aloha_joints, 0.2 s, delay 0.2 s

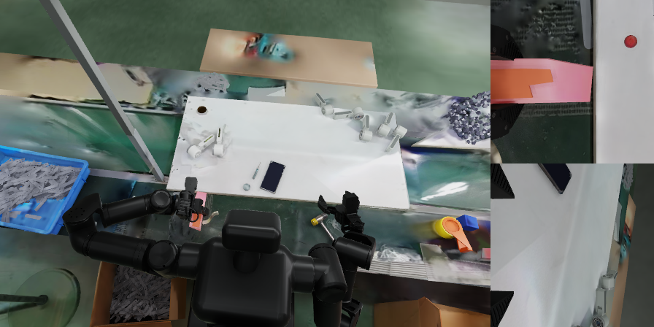R joints 27 -11 -35 -156 -4 68 42, 382 -353 123, 81 18 -56, 25 -97 5, 108. L joints 89 94 64 -141 138 24 67, 269 240 14, 12 0 -99, 0 -100 0, 48. Camera -113 2 1251, 47 3 -88, 9 -100 1
[1.547, 1.648, 1.119, -2.467, 2.413, 0.425, 1.162, 0.45, 0.468, -0.187, -0.615, -2.722, -0.078, 1.182, 0.734, 1.00]

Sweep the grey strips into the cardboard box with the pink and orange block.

[1.549, 1.645, 1.117, -2.459, 2.408, 0.432, 1.156, 0.33, 0.468, -0.187, -0.615, -2.722, -0.078, 1.182, 0.734, 1.00]
